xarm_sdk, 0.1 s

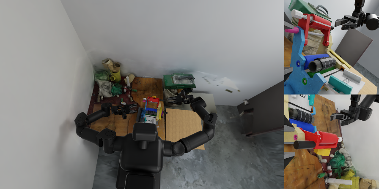R 476 -235 279, 1 91 -41, 99 -7 -12, 36. L 381 96 226, 30 -91 -28, -57 6 -82, 63. Camera -85 14 1424, 47 2 -88, 9 -100 2
right.set_servo_cartesian([475.8, -235.4, 278.7, -163.2, -64.7, 70.7])
right.set_gripper_position(287)
left.set_servo_cartesian([381.0, 96.5, 226.2, -108.9, -30.1, -151.8])
left.set_gripper_position(506)

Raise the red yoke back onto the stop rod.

right.set_servo_cartesian([477.6, -244.5, 283.8, -163.7, -64.8, 70.6])
right.set_gripper_position(291)
left.set_servo_cartesian([381.3, 96.6, 226.4, -108.9, -30.1, -151.9])
left.set_gripper_position(507)
